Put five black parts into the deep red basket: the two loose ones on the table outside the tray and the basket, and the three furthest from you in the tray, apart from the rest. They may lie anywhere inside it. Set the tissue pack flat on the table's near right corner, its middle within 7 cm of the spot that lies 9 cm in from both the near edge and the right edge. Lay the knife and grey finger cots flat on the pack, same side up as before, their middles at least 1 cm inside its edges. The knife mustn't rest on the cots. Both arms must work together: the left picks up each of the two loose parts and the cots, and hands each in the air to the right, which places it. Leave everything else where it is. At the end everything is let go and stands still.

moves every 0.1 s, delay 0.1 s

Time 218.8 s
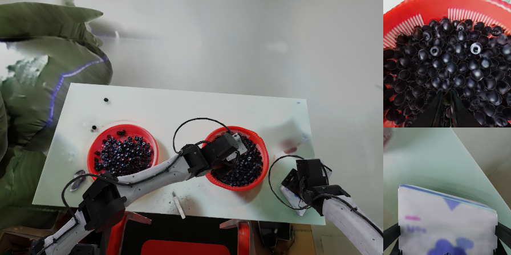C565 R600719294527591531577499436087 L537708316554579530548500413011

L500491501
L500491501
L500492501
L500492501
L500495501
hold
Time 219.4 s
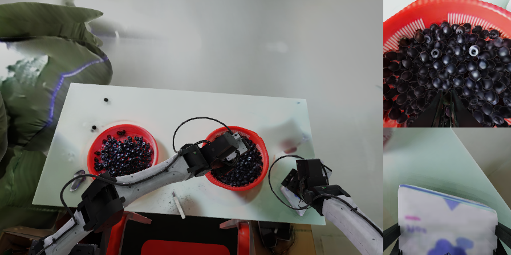C565 R600719294527591531577499436087 L537706317555578531548500413011

hold
hold
R499500500
R499501500
R500502500
R499503500
R500504500
R500505500
R500506500
R500500500
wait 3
R500500500500500500514 L500501500500500500514
R500500500500500500512 L500501500500500500509
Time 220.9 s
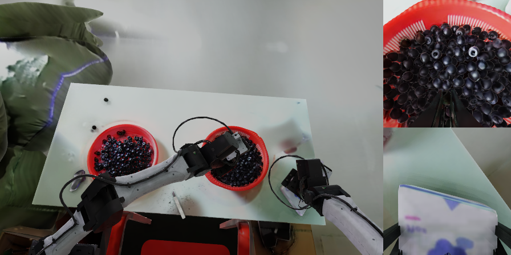C565 R600719294527591531577499436090 L537706317555578531548500413012

R500500500500500500508 L500501500499500500506
hold
R498495500 L495487498
R497491499 L490472496
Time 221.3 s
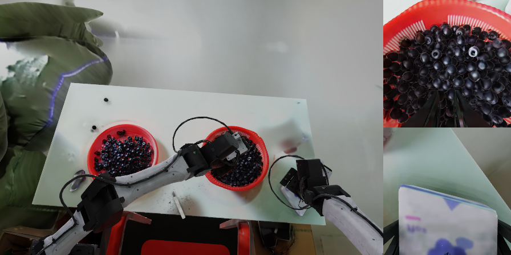C565 R601719293527591530577498436097 L537706316554579530548500413020

R497490502 L493471497
R496487505503500500500 L487462501502501498500
R495484506503500500500 L477464503501501501500
R494481506504500501500 L470468504500502504500
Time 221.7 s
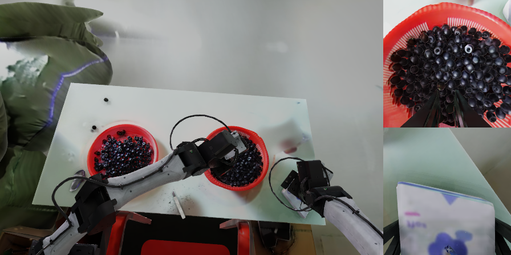C565 R601718290527592527577496436097 L533698314552580529548501412020

R491476507505500501500 L463474510499502505500
R489474506505499500500 L459480515499502506500
R488472506505499500500 L457483515499502506500
R490476507505500500500 L468488511499502505500
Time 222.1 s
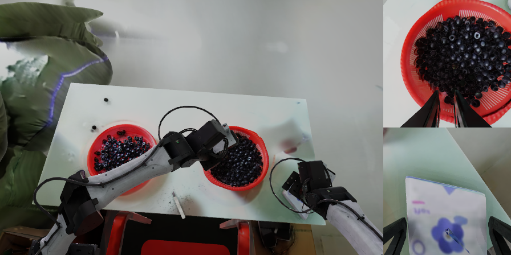C565 R599712288527592527577496437097 L520690318546584528547504412020

R481480504504497501500 L468492509499503505500
R470483500503493501500 L465496508498504506500
R462484497502490501500 L458496511498504507500
R470485501504493501500 L466495511499503505500
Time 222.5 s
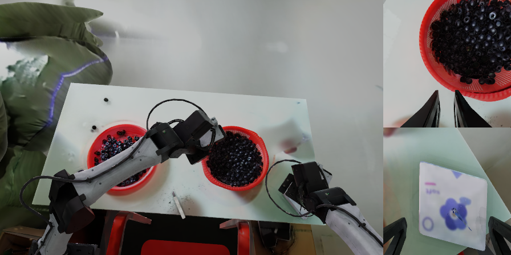C565 R592709285525593527582495443097 L509689321540588526545506411020

R469488501504493501500 L467498510499503505500
R464490498502491501500 L464503508498504506500
R458491496501489501500 L458506509498504508500
R466492500502492501500 L465504509499503506500
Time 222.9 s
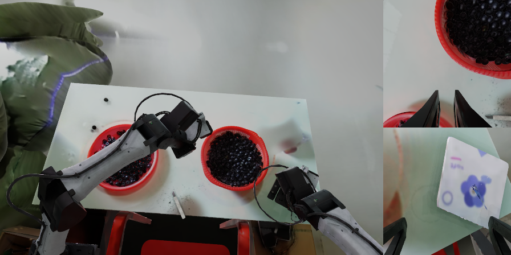C565 R581708283521593529588495454097 L497690325533591524543508410020

R466495499501492501500 L466504508499503506500
R463497496500491501500 L463506507498503506500
R457497494499489501500 L457509510498503508500
R466496496499492501500 L465507509499503506500
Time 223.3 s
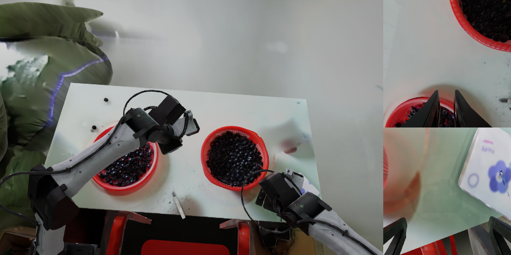C565 R571707280517594530593495465097 L486692328527594522540510409020

R464497496499492501460 L466508508499503506500
R459497495499490502460 L463509508499503507500
R453498494498488502460 L456511510498503508500
R462498496498491502473 L463509509499502507500
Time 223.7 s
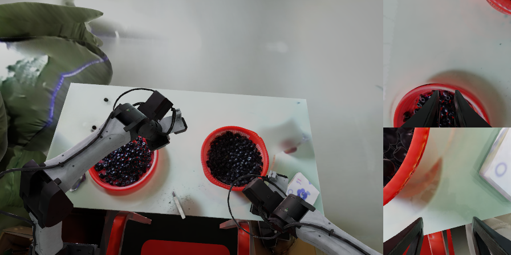C565 R559707278513594531597494477040 L474695332521596519537510408020

R461499495497490502485 L464510509499503507500
R457499494497489502500 L462511508499503508500
R450500493496486502500 L456513510499503509500
R459500494496489502500 L462510509499502508500
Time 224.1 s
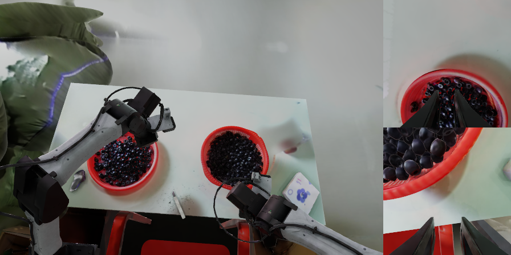C565 R548707277510595529599494488032 L463699335515597517535511407020

R460500495496489502500 L462510508499503508500
R456500495496487502500 L461511508499503509500
R449501494496484502500 L455515509499503510500
R459501494496486501500 L462511508499502508500
